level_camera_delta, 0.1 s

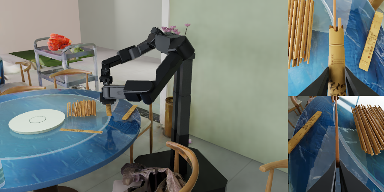R -290 682 2055, 12 58 -80, -99 0 -15, 6. L -237 682 1721, -9 77 64, 99 -1 15, 28. Base. Camera 813, 0 34 94, 100 0 0

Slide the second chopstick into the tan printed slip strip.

R500500500500500500494 L499497510500501500494 B500500500
